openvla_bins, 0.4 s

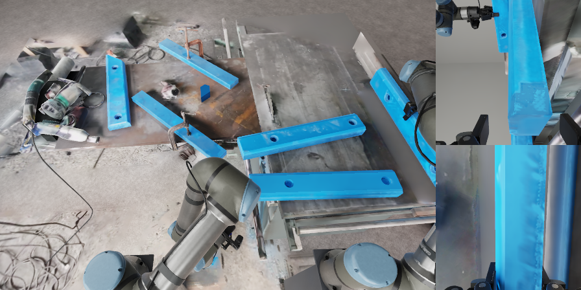R 858 -123 1111, -2 56 83, 100 -6 6, 40. L 122 223 1008, 69 -61 39, 2 56 83, 74. Camera 995, -1 -56 -83

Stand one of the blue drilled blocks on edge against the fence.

129 134 137 128 128 128 1 137 120 133 128 128 128 218
